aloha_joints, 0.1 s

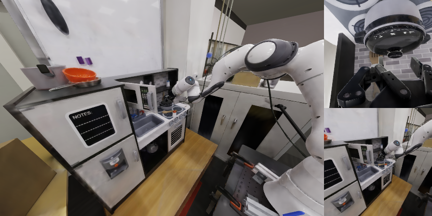R joints -38 47 28 -88 -92 175 71, 827 -134 108, 76 -10 -64, 16 99 4, 56. Camera 227 451 464, 67 -57 -48, -67 -74 -4
[-0.671, 0.823, 0.496, -1.535, -1.598, 3.055, 1.244, 0.63]

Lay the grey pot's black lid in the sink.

[-0.646, 0.858, 0.491, -1.493, -1.588, 3.013, 1.197, 0.63]
